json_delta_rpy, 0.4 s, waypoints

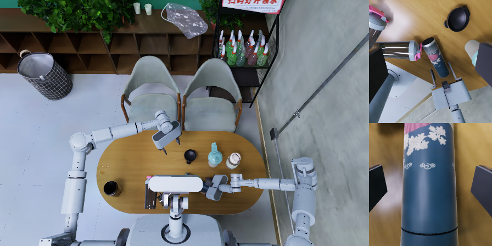R 359 -156 68, 24 47 -85, 89 -45 0, 88. L 509 53 367, -12 -12 -99, 65 -76 1, 87. Camera 65 -22 1526, 46 0 -89, 1 -100 0

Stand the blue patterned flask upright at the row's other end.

{"right": {"position": {"x": 9.5, "y": 18.3, "z": -32.3}, "rotation": {"roll": 0.1, "pitch": -0.3, "yaw": 0.6}}, "left": {"position": {"x": 0.0, "y": 0.0, "z": -0.1}, "grip": 1.00}}
